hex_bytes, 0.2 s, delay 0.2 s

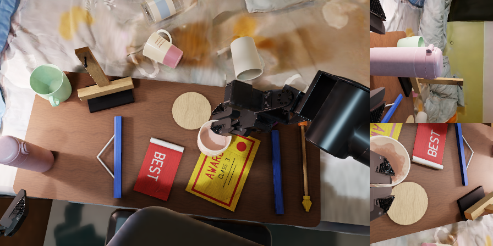R 81 765 208, -57 81 8, 13 -1 99, 5. L -418 743 61, 36 13 93, 93 0 -36, 82. Camera 925, 0 97 26, 100 0 0

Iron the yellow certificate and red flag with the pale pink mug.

7AC7E77C7800800800FFF80080080080080080000E
